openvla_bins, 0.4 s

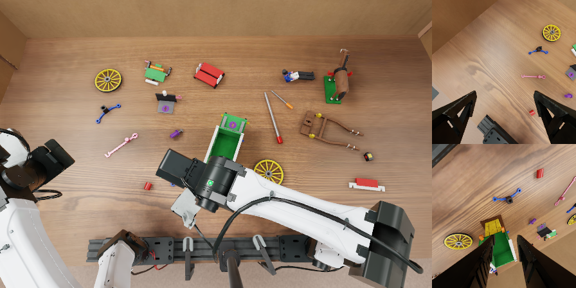R -40 92 637, -16 8 98, -82 -57 -8, 38. L -402 52 575, -35 -9 93, 75 -63 21, 92. Camera 791, 0 -32 -95

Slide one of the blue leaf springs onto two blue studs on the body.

104 142 160 126 158 88 105 128 128 128 128 128 128 255
